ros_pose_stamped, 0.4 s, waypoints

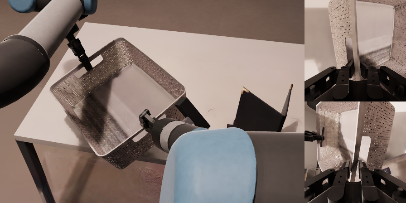R 507 99 209, 63 55 -54, -6 -66 -75, 15. L 722 355 210, -21 -54 -82, -74 -46 49, 8. Camera -61 -50 811, 73 18 -66, 24 -97 0
right_pose: {position: {x: 0.5073, y: 0.0994, z: 0.2091}, orientation: {x: -0.861, y: 0.166, z: -0.295, w: 0.378}}
right_gripper: {position: 0.0155}
left_pose: {position: {x: 0.7217, y: 0.3546, z: 0.2100}, orientation: {x: 0.854, y: -0.424, z: 0.028, w: 0.300}}
left_gripper: {position: 0.0075}

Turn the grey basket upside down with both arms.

right_pose: {position: {x: 0.4825, y: 0.0920, z: 0.2227}, orientation: {x: -0.822, y: -0.113, z: -0.375, w: 0.413}}
right_gripper: {position: 0.0002}
left_pose: {position: {x: 0.6427, y: 0.3906, z: 0.2210}, orientation: {x: 0.691, y: -0.536, z: 0.069, w: 0.479}}
left_gripper: {position: 0.0000}
